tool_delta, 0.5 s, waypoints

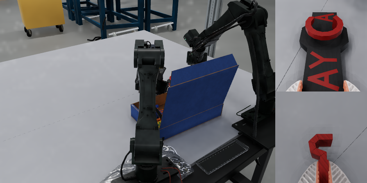R 312 579 1256, 9 77 63, 98 2 -18, 8. L 131 609 1071, 56 42 72, 79 1 -61, 39. Camera 625, 0 51 86, 100 0 0

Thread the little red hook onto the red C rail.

R439507449533502461492 L500500500501500499490
